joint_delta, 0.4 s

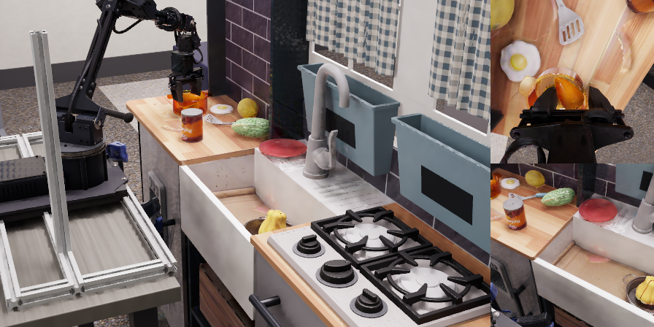R joints 45 43 -25 0 72 -65, 311 314 191, -1 -1 -100, -94 -35 1, 42. Camera -195 -1134 697, 37 83 -41, 91 -41 0

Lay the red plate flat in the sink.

R501493498498504506495
